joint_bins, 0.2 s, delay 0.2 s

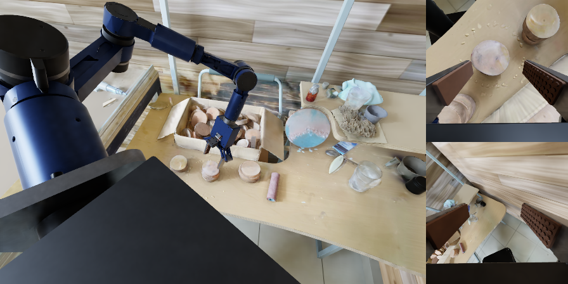R joints 85 -60 -144 85 122 47, 325 -510 480, 77 -1 -64, -35 -85 -40, 75. L joints 17 45 -79 75 -82 -32, 339 339 77, -37 7 -93, 18 98 1, 74. Torso joints 149. Base. Head 42 50. Camera 8 42 720, 48 43 -77, 67 -74 0

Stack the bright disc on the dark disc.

128 128 128 128 128 128 255 125 112 130 136 137 142 254 128 128 128 128 128 128
